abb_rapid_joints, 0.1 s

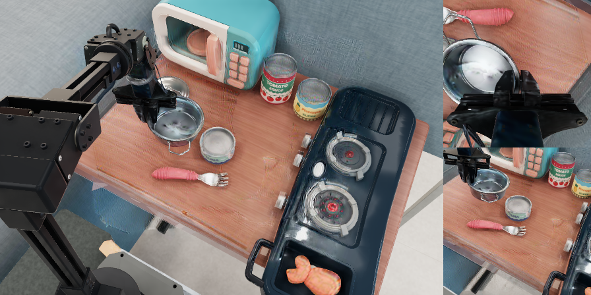R joints 26 8 18 0 63 -1, 279 135 91, -2 1 -100, -44 90 1, 8. Camera 22 -170 610, 44 27 -86, 53 -85 0
MoveAbsJ [25.7,7.7,18.2,0.4,63.2,-0.9], vmax, fine, tool0;
g_MoveTo 8.2;

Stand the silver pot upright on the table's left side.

MoveAbsJ [39.3,8.9,21.2,-0.5,59.0,2.6], vmax, fine, tool0;
g_MoveTo 0.0;
